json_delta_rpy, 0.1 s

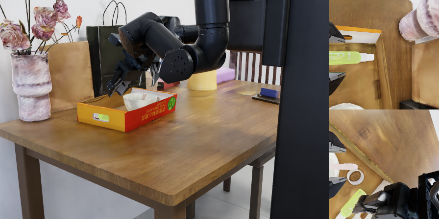R 373 30 132, -35 50 -79, 67 72 16, 42. L 403 163 113, 56 15 -81, 6 -99 -14, 49. Camera -532 1043 395, 61 -75 -26, -78 -63 0

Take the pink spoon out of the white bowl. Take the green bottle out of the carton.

{"right": {"position": {"x": -1.3, "y": 1.4, "z": -2.3}}, "left": {"position": {"x": 1.9, "y": 1.1, "z": -4.4}, "rotation": {"roll": 0.1, "pitch": 0.0, "yaw": 0.4}, "grip": 0.45}}
